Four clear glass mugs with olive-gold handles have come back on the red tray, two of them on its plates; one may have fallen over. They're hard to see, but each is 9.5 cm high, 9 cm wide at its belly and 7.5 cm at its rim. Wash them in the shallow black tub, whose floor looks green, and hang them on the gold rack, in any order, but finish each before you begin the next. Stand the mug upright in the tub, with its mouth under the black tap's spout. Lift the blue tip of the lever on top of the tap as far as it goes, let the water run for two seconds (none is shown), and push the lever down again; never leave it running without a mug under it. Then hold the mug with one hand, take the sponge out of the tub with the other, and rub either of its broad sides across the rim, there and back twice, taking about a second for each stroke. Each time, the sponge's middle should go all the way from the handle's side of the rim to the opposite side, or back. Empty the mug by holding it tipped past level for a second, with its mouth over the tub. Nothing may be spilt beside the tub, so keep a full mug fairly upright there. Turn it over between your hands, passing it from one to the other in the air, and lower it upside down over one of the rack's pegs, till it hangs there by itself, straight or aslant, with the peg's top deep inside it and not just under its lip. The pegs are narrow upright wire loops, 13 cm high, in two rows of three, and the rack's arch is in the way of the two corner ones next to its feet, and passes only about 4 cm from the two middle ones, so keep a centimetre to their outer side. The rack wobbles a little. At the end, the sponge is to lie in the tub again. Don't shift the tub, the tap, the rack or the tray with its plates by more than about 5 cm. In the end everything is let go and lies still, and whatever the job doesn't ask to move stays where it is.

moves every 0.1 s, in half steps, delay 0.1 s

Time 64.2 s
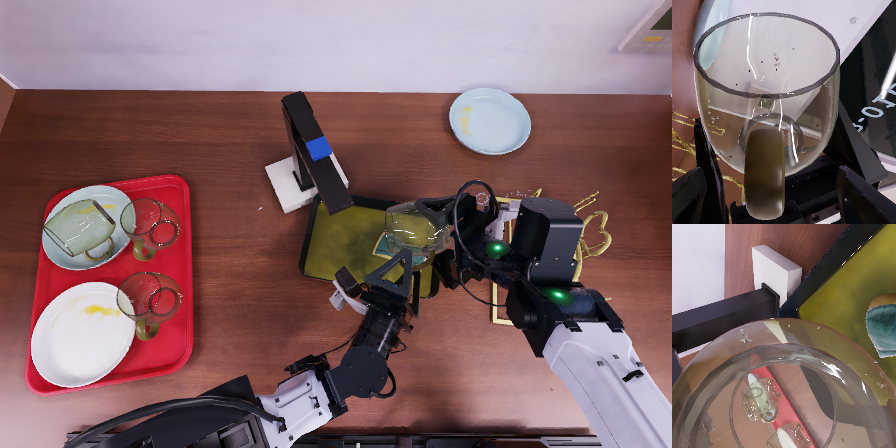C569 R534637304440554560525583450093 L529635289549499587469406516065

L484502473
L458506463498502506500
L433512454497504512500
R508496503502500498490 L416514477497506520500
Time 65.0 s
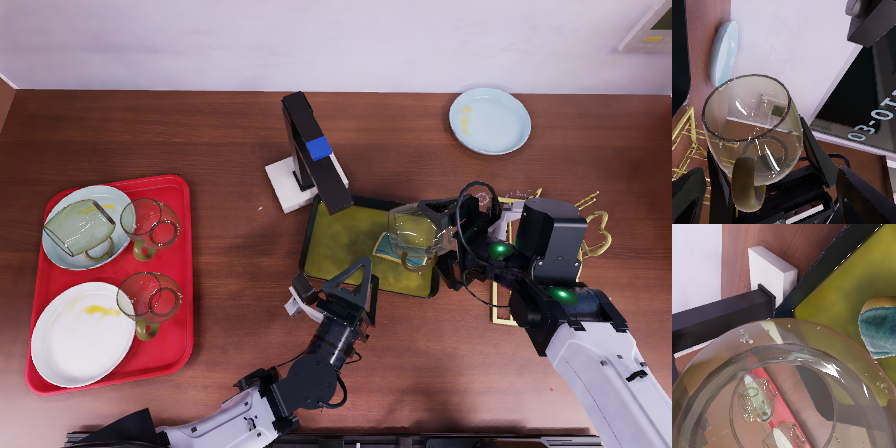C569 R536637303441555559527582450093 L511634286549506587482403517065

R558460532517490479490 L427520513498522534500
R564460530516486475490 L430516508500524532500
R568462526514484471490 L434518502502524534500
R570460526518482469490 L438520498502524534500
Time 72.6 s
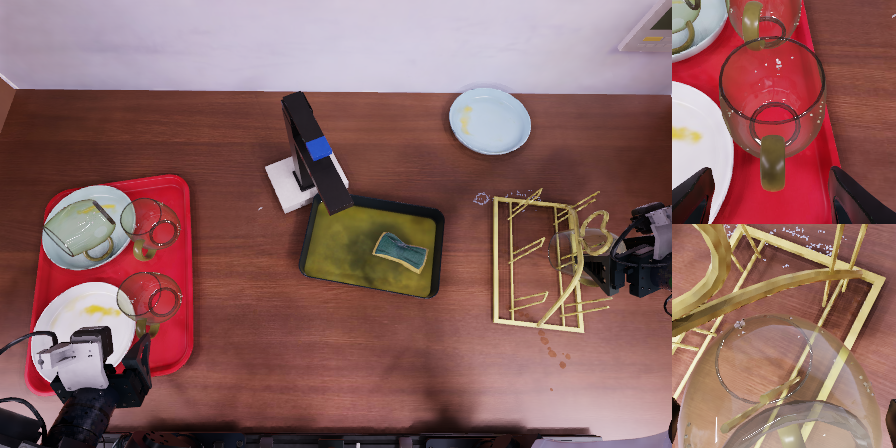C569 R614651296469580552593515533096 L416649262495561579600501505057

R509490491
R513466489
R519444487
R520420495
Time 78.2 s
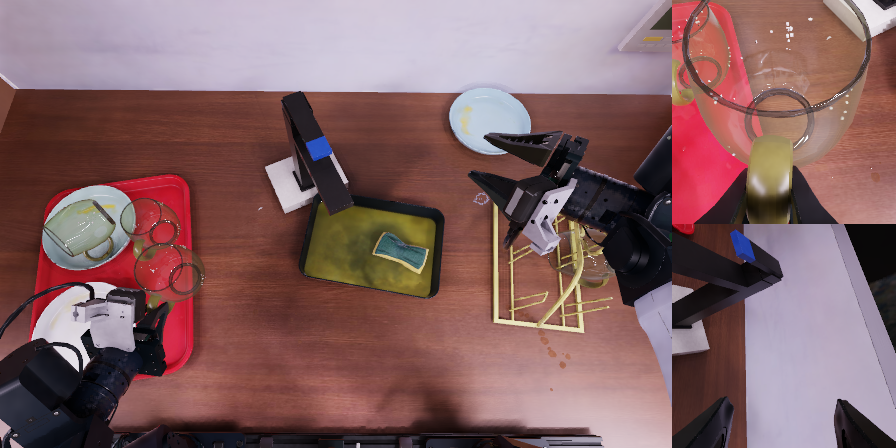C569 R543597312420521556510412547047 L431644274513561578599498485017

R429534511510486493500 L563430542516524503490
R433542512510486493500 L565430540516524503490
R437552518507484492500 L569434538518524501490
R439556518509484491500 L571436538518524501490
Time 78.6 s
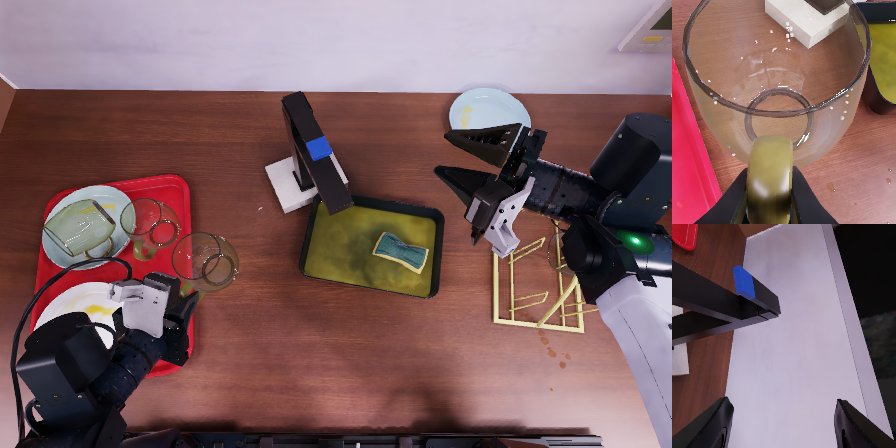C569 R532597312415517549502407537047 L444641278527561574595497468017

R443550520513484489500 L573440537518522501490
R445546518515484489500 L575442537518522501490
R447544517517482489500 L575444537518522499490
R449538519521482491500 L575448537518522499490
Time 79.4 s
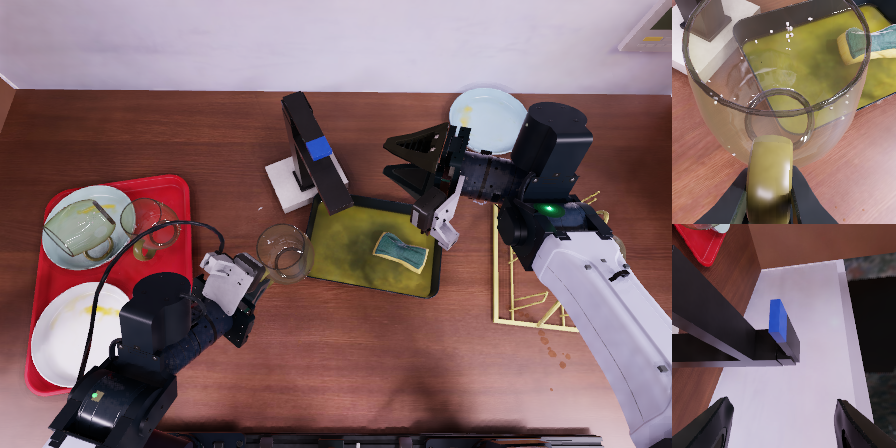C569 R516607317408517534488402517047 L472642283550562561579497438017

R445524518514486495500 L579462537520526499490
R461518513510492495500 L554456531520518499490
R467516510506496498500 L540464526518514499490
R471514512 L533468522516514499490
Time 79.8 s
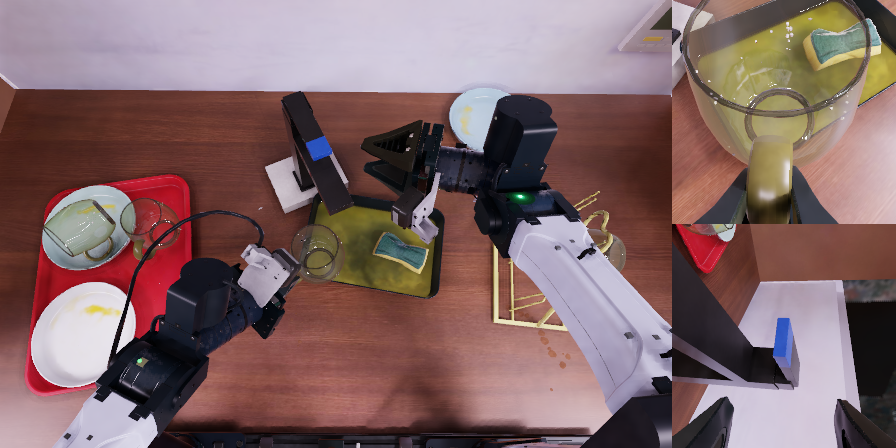C569 R510609319406516529485401508047 L482646285556563554571497430017

R469516514 L533476520514514499490
R473520514 L531474520514512499490
R481516513 L523468519516510497490
R487514513496504498500 L515466519514506497490
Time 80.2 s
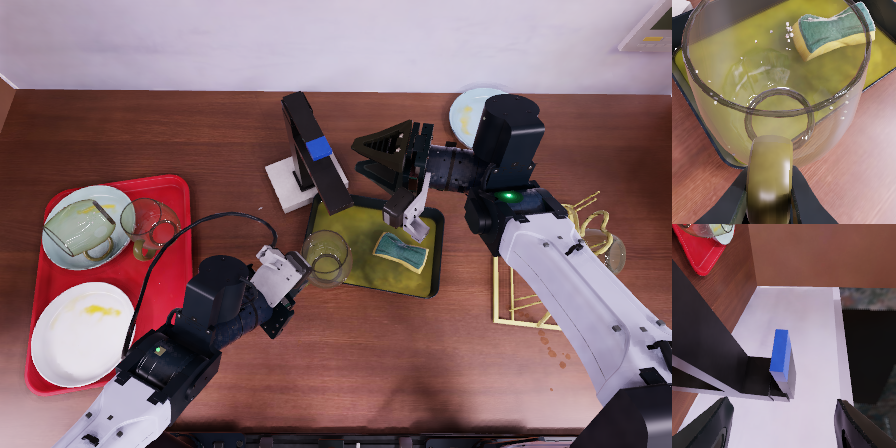C569 R507609319405516527485401505047 L485650284557566550568497427017

R489512513496504498500 L509466519514504497490
R489514513496504498500 L507470518514504499490
R489516511494504498500 L507474516512504499490
R491516509494504498500 L505478514512502499490
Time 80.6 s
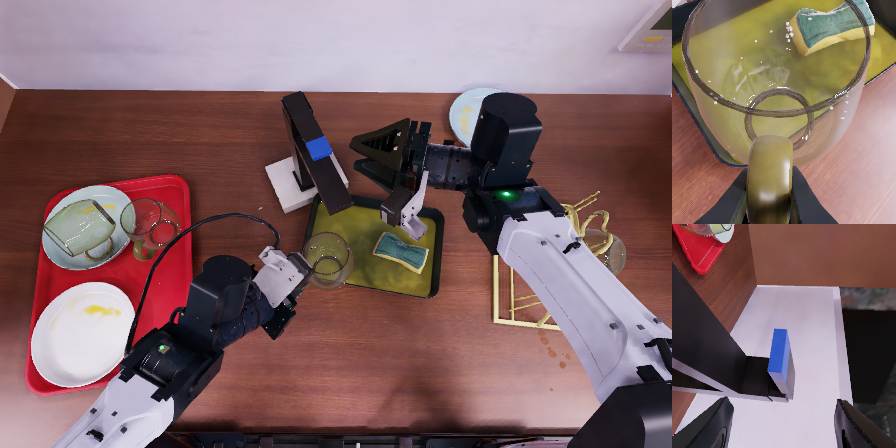C569 R506610320405516527485401505047 L485651284556567549568497426017

R496508506 L503478514512502499490
R498502504 L505476514512502499490
L505476514512502499490
L505476514512502499490
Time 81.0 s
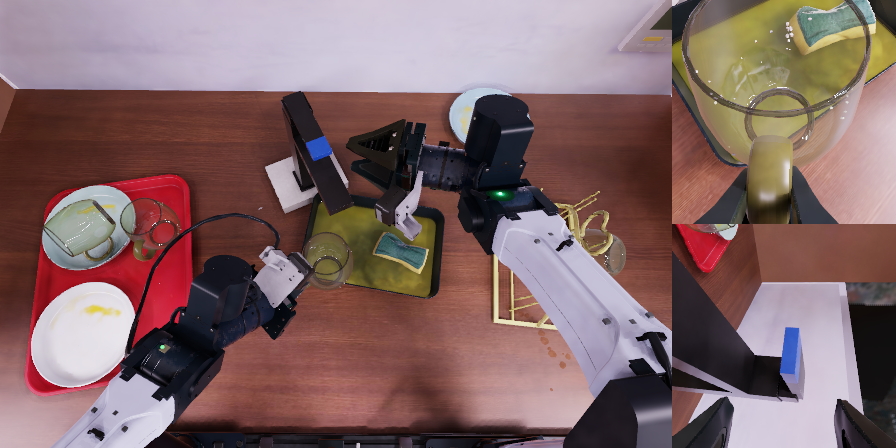C569 R505611321406517529484402507047 L485651284556567549568497427017

L505476514512502499490
L505476514512502499490
L505476514510504499490
L505478512510502497490
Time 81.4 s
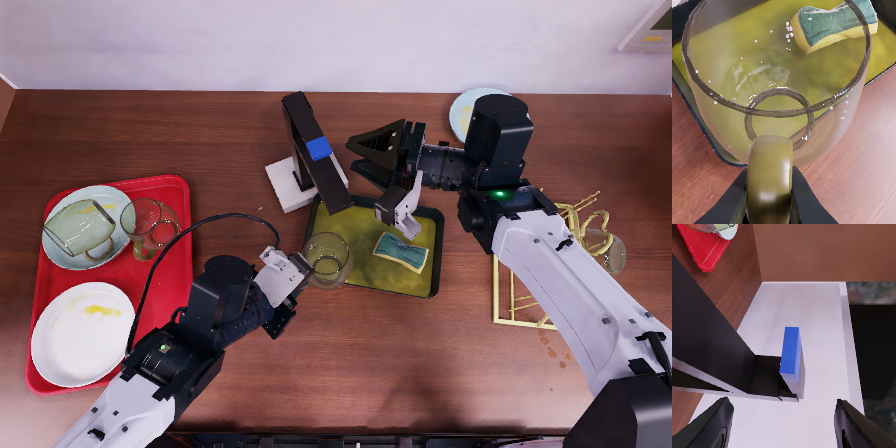C569 R505611321406517529484402508047 L485651284556567549568498426017

L505478512508502497490
L505480510506502498490
L503484508
L502486506
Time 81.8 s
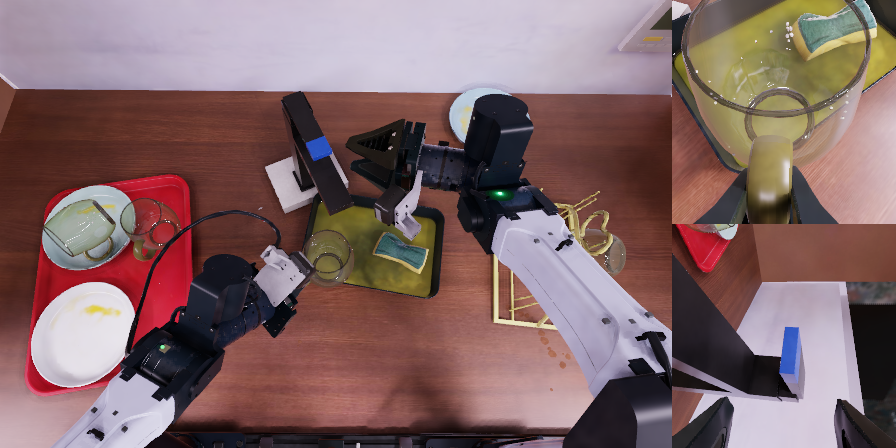C569 R505611321406517529484402508047 L486650285556565551567500426017

L502492502
L502496498
hold
hold
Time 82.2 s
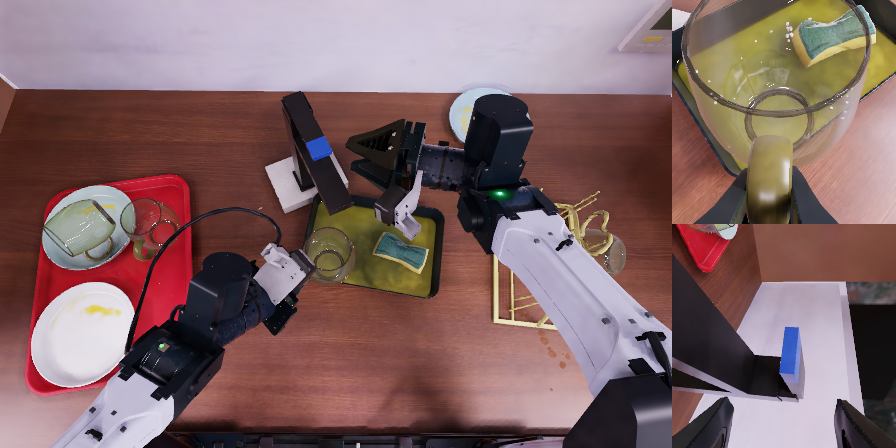C569 R505611321406517529484402508047 L486649286557565551567501425017

hold
hold
hold
hold
hold
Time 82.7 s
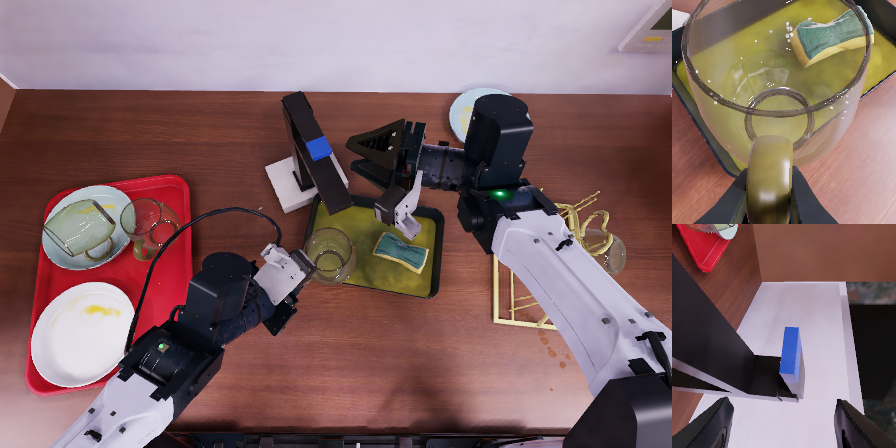C569 R505611321406517529484402508047 L486649285557565551566500425017

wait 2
R492500503502494502500 L503504514500496498490
R484500505502490504500 L508506526502494494490
R469500510503482508500 L515524545502492494490
R457500511503476510500 L516552555496490498490
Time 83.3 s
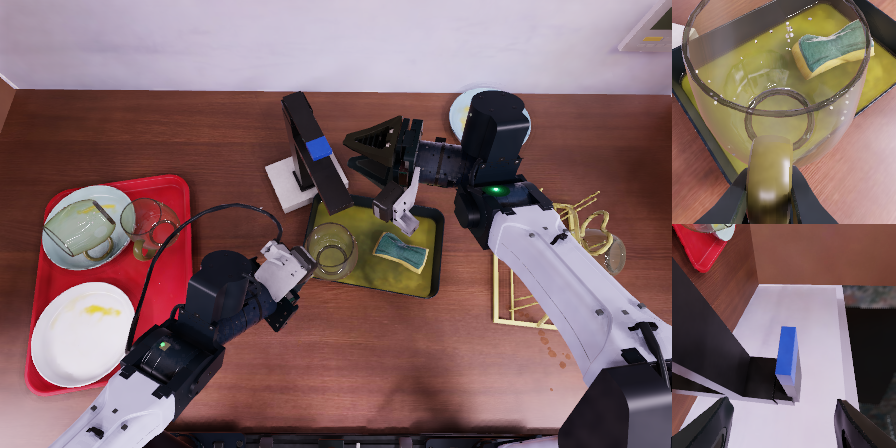C569 R503611323405516526485401505047 L488647288559561553566502425017

R448502509499478508500 L513574551492490503490
R446504505496484506500 L509582546492488506490
R456502501496490504500 L504572538495488508490
R468502502494496502500 L500562532495488508490
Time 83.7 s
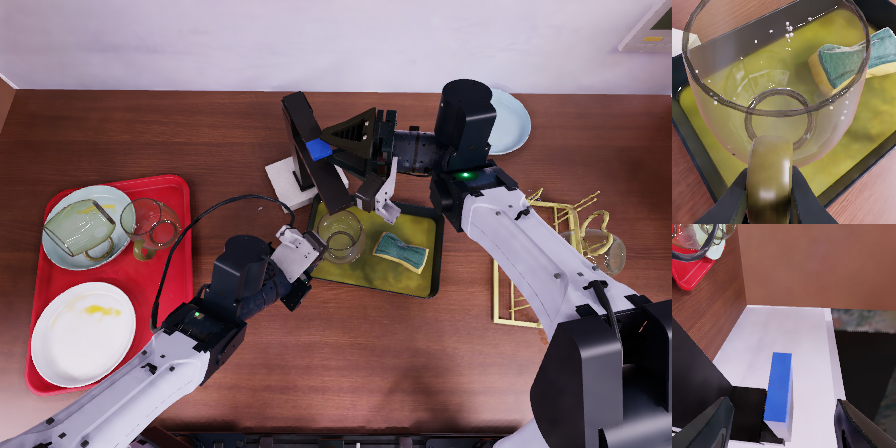C569 R495611325402511516489401500047 L491655297558560555568501427017

R486502503494500500500 L499548522496490506490
R496502504 L499540514496492504490
R500502504 L496532506496494504490
R502504504 L496526502496494504490
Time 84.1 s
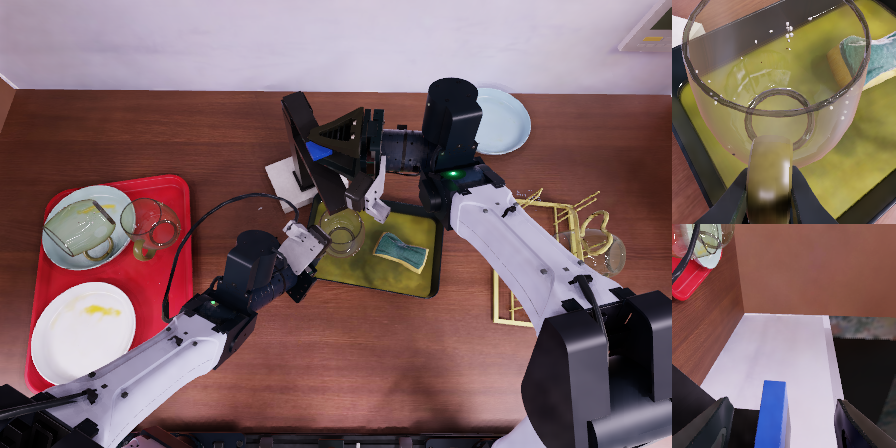C569 R492611325402510514490401501047 L492660300556561556570502428017

R502504504 L496522502496494504490
R502504504 L494520502496494504490
R502504504 L494522500496494502490
R502504504 L494522500496494504490
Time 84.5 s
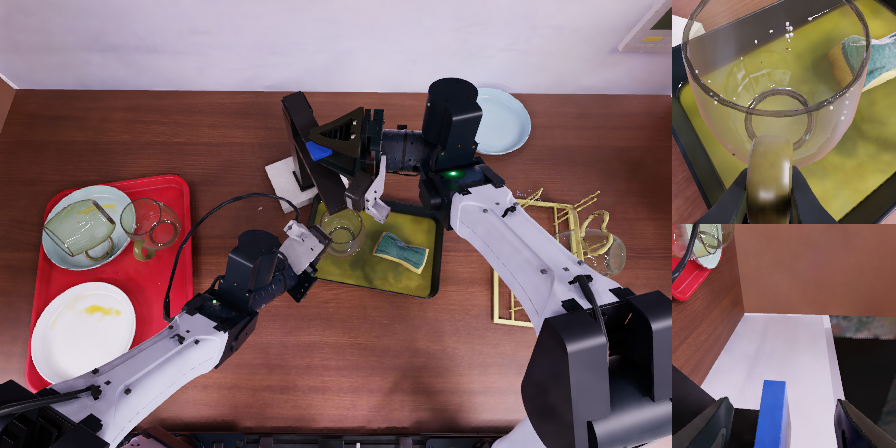C569 R492611325402510514490401501047 L492661301556561556570502429017

R500494504488502499482 L494520498496496504520
R500484504480500497482 L496516496496498502520
R499468508470500498492 L496512496496498502516
R497456510464500496500 L494518492494498502500
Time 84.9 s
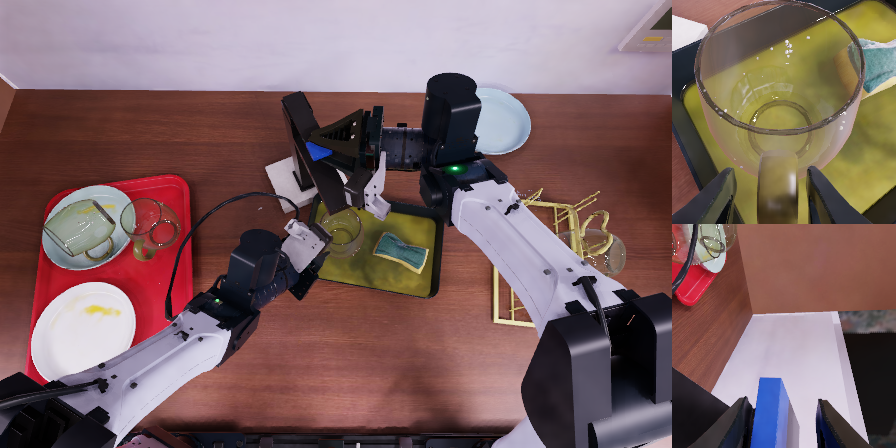C569 R492610325402514514488401511029 L493661302555560558571502430035

R495452512460502497500 L493518490494500504500
R495444516464502496500 L493518490494500504500
R493442520464504496500 L494516492
R491448523464504496500 L496512494
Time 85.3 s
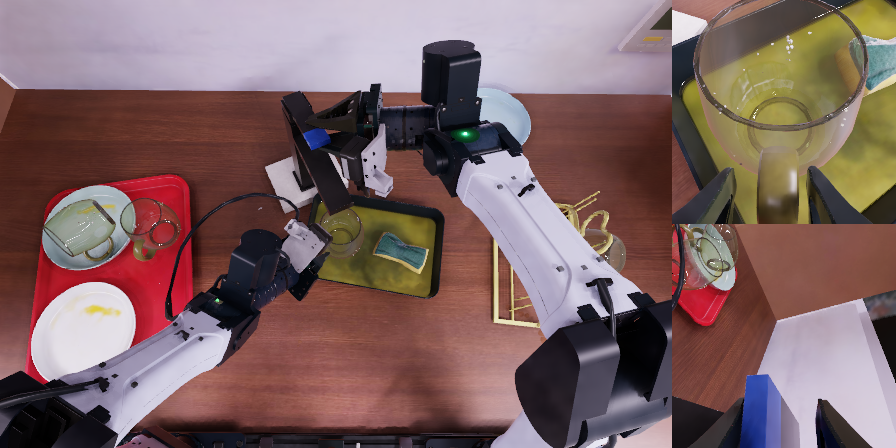C569 R491605327403521511484409538029 L492662301554561557571502430035

R493464516478504499500 L496508494
R493470514480504497500 L498506496
R493476512476504496500 L498504496
R493474514482502495500 L498504496
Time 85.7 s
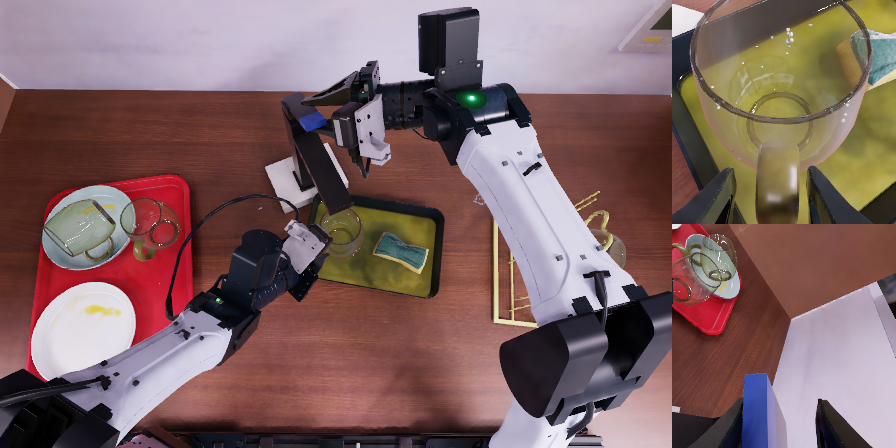C569 R490600330404526509483418554029 L492663301554562557572502430035

R493476512486500497500 L498504496
R493480510488500497500 L498504496
R495482508 L498504496
R496480506 L498504496
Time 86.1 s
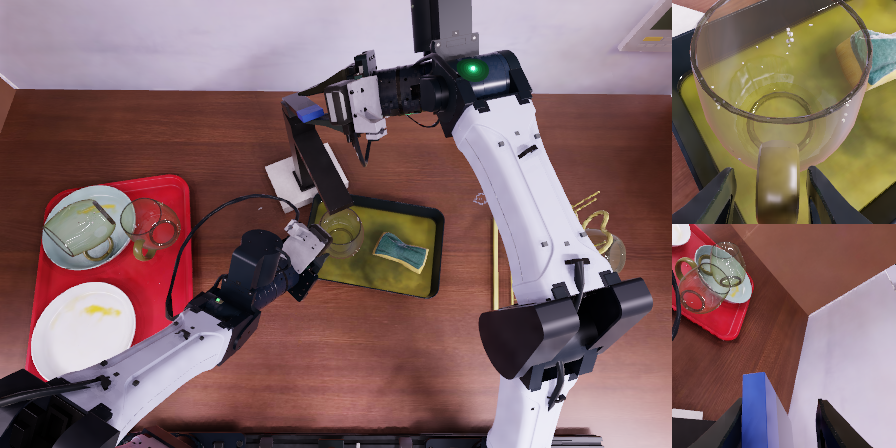C569 R489598332405530506481426565029 L492663301554562557572502430035

R498484500510500505500
R500488496514500507500
R503492488512500507500
R507480482514502505500
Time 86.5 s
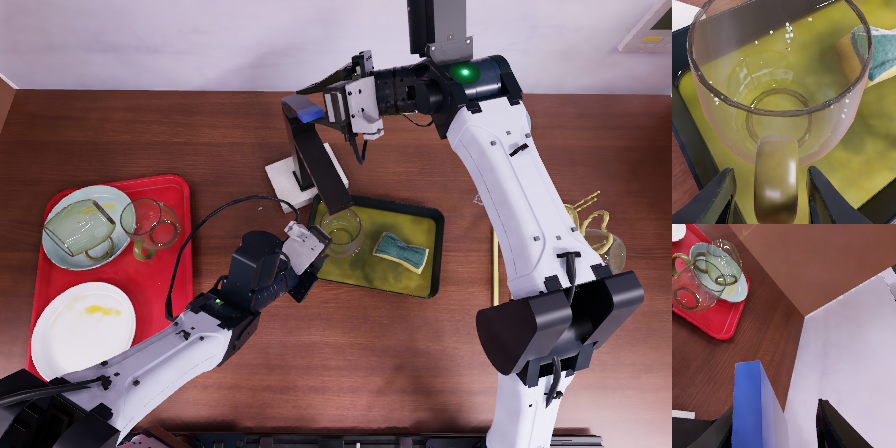C569 R488601334404528507482424562030 L492663301554563556572501430035

R508468473512500505500
R508464471510498503500
R506466476506498504500
R507470480506498504500
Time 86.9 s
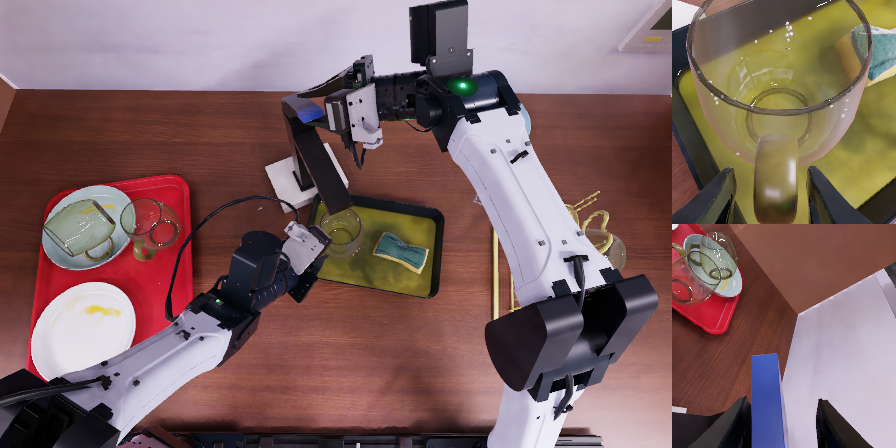C569 R489601334404527509484421559029 L492663301554563556572501430035

R505472480506498502500
R505470480506498502500
R507468480506498504500
R505472482506498502500
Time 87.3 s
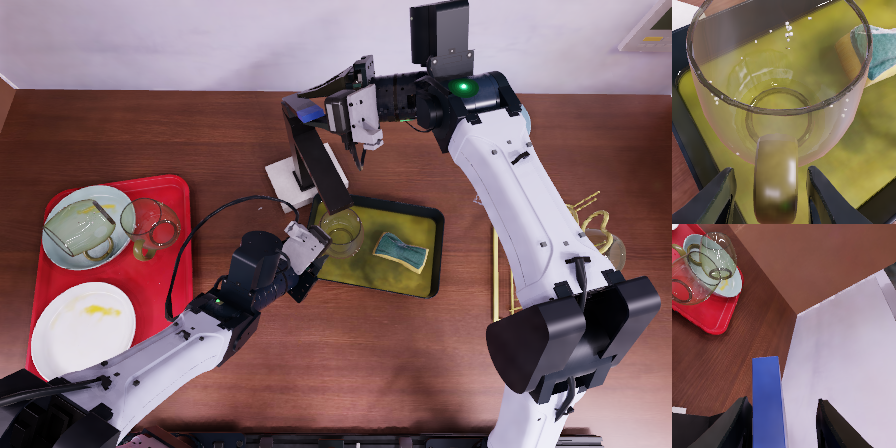C569 R489600333404526509484420558029 L492663301554563556571502430035

R503482488
R502496496
R502496496
R502496496
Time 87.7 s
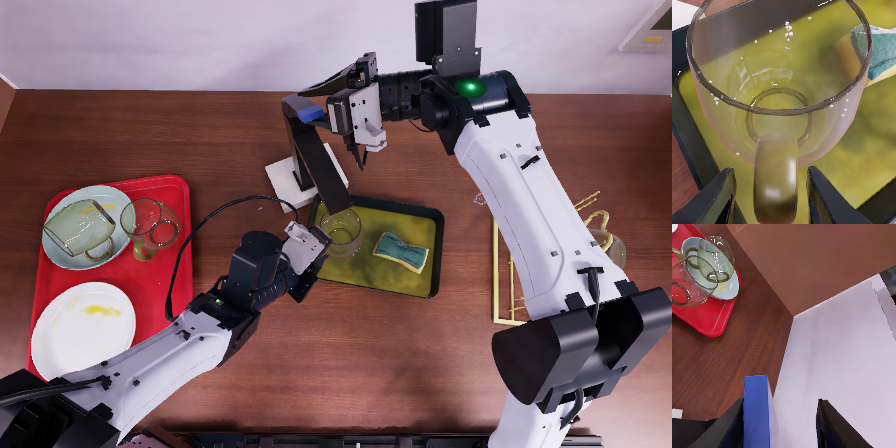C569 R489598332404526510484419557029 L492663301554563556571502430035

R502498498
hold
hold
hold
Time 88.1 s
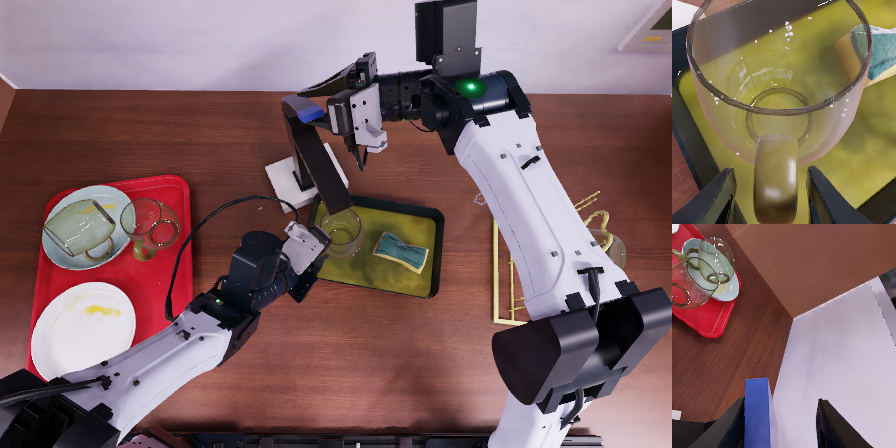C569 R489598331404526509484419556029 L492663301554563556571502430035

hold
hold
R502506496506498502500 L500498500502500498500
R503512492514498503500 L500498500504500496500
R505524486528496504500 L500496502507500492500
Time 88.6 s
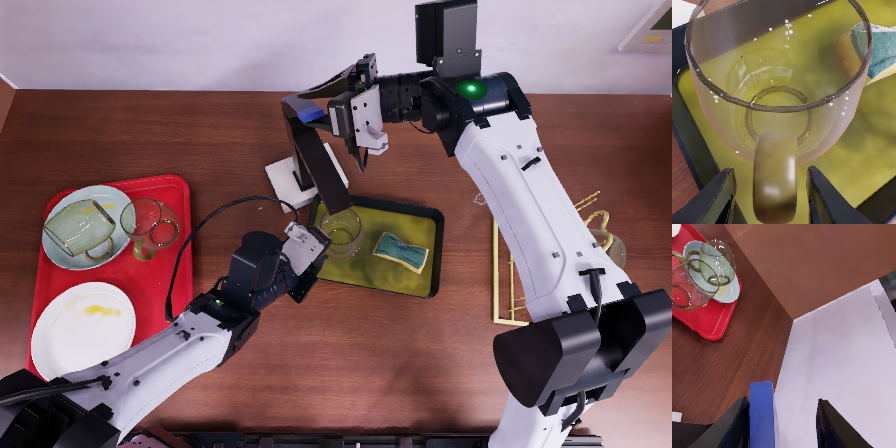C569 R489598330403525509484418554029 L492663300554563556571502430035

R507536482538496506500 L502496502509502489500
R509544481542496505500 L502500498509502487500
R511552483540496503500 L500506494507504486500
R509556489540498503500 L497510492503504486500
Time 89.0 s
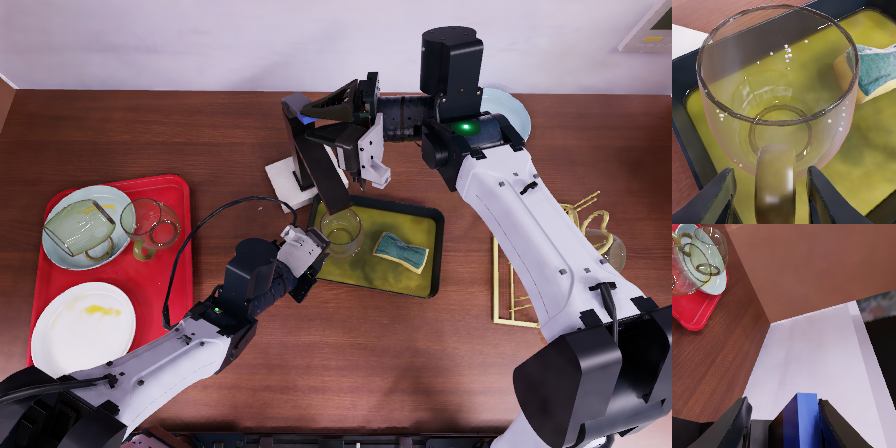C569 R490601327402518511487406532029 L492661301557554562571504430035

R507560492542498505500 L497512492503504484500
R506564496534500504500 L502508494503504486500
R504566498522502503500 L499510492499502488500
R502562502516504501500 L500510494497502488500
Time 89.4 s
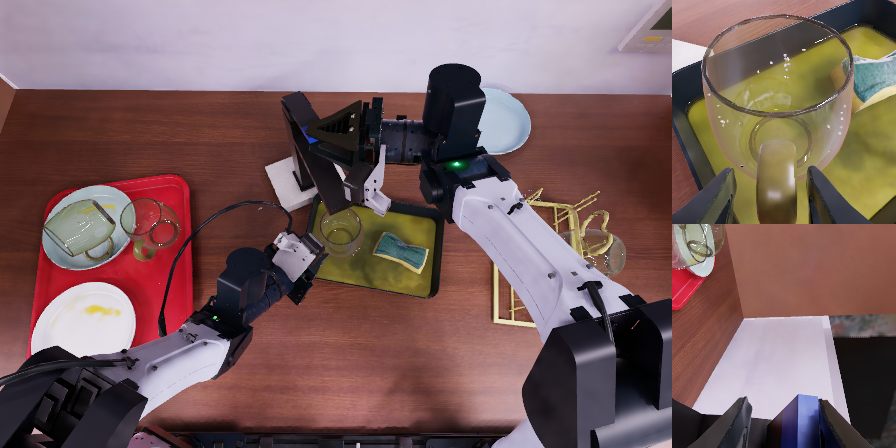C569 R491607325401510513491401505029 L492661301562546564570504429035

R502554506508504499500 L500508496497502490500
R501552510 L500508496497502490500
R501550514500504500500 L500506496497502490500
R499554514 L500506496497500492500
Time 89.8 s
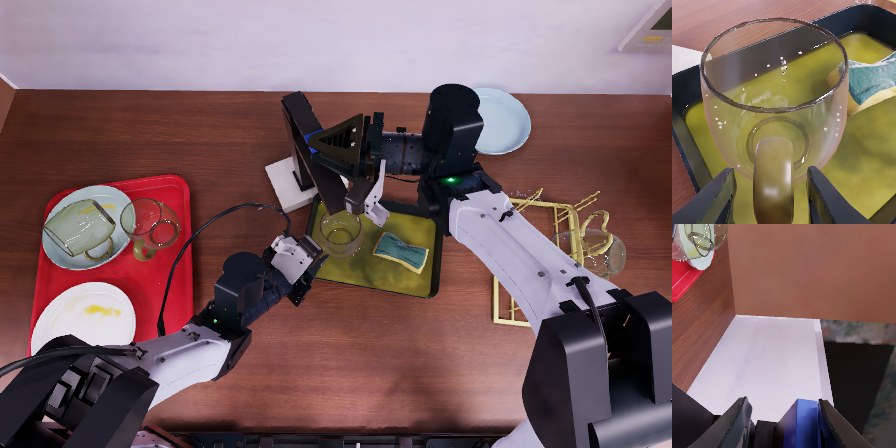C569 R491610323401507513492400496029 L492661301564542564570504429035

R499560514494504498500 L500508496497500492500
R499566516492504499500 L500506498497500492500
R499568518490504499500 L500508496496502492500
R499566518488504499500 L500508496497502490500
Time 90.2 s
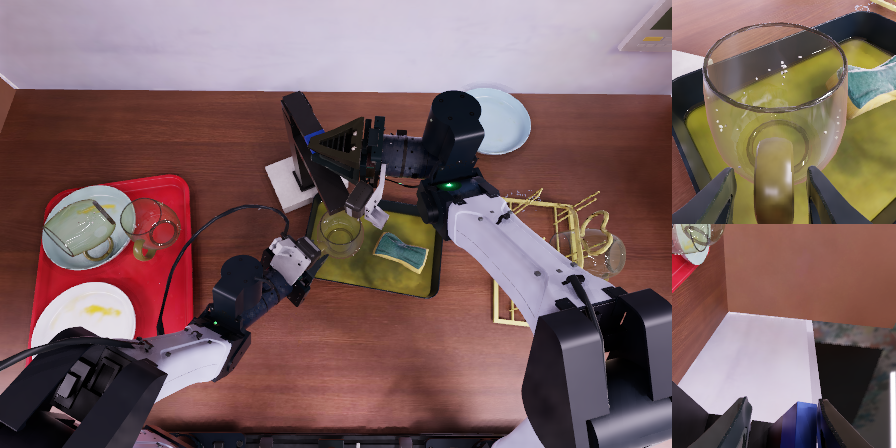C569 R491610323401505514494401490029 L492661301565540565570503429035

R499564518486504497500 L500502498503502488500
R499562518484506497500 L500504496501502492500
R499560520484506497500 L500506496
R499560520484506497500
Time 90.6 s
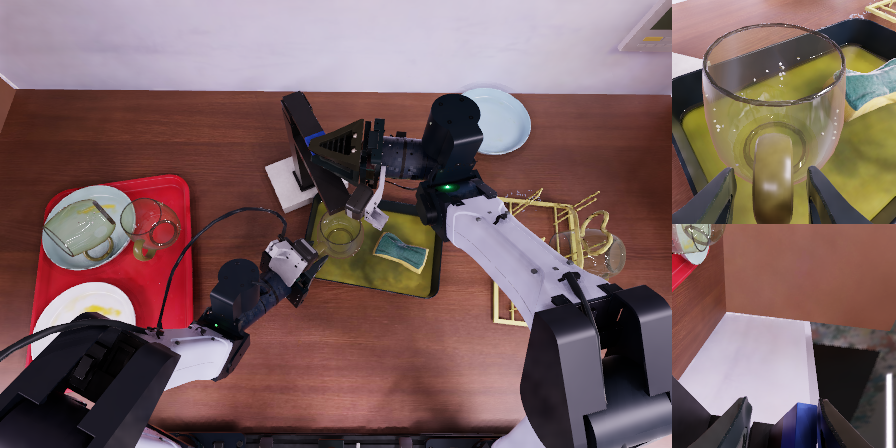C569 R491611323401504513494401489029 L492661300567536565570501428035

R499550518486506497500
R501532516490506499500
R501532514490506499500
R501532516490506499500
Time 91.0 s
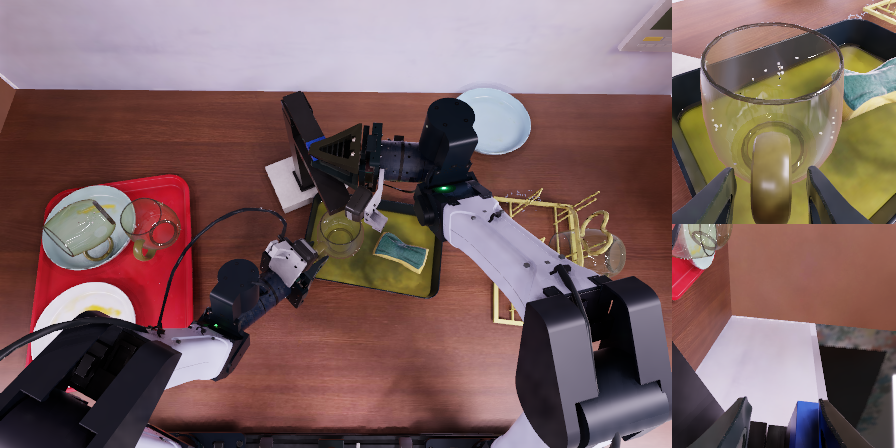C569 R491614323401505512494401491030 L492661300567536565569500428035

R501532514490506497500
R501532514490506497500
R501530514492506497500
R501530514492506499500 L498500500502500498500
R513520513492506497500
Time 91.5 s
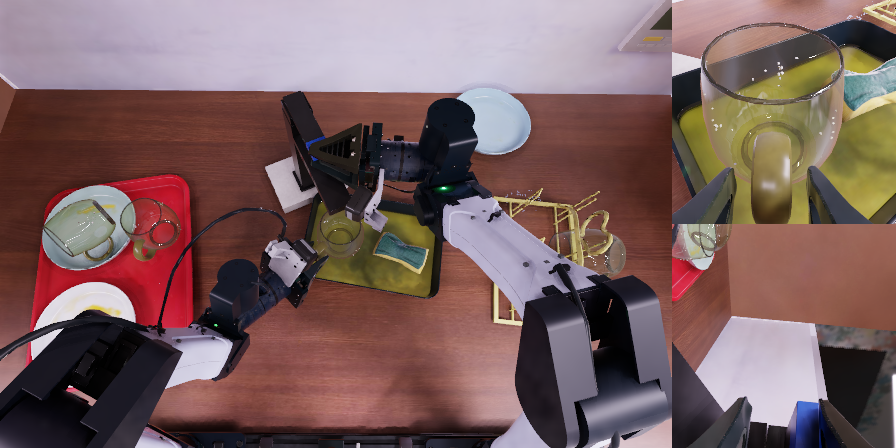C569 R491614323401505512494401492030 L492661300567535565569500428035

R523512511490506497500
R544502505488510495500
R568492500486512495500
R580500497482520493500
